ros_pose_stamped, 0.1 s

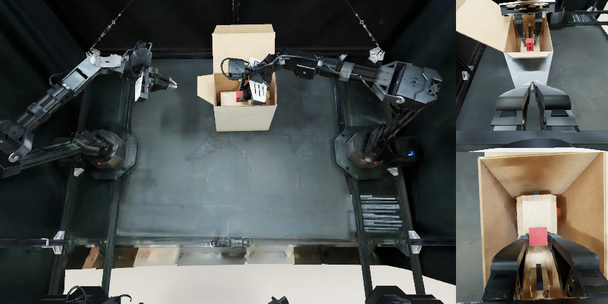R 152 -17 170, -4 51 -86, 100 3 -3, 24. L 143 197 254, 1 -86 -51, -100 0 -1, 0. Camera -315 26 1022, 30 0 -95, 0 -100 0
right_pose: {position: {x: 0.1521, y: -0.0171, z: 0.1699}, orientation: {x: -0.676, y: -0.688, z: -0.174, w: 0.198}}
right_gripper: {position: 0.0239}
left_pose: {position: {x: 0.1434, y: 0.1969, z: 0.2541}, orientation: {x: 0.613, y: -0.615, z: 0.356, w: 0.345}}
left_gripper: {position: 0.0000}

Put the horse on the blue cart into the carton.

right_pose: {position: {x: 0.1533, y: -0.0165, z: 0.1646}, orientation: {x: -0.678, y: -0.686, z: -0.172, w: 0.202}}
right_gripper: {position: 0.0000}
left_pose: {position: {x: 0.1434, y: 0.1969, z: 0.2542}, orientation: {x: 0.612, y: -0.615, z: 0.356, w: 0.345}}
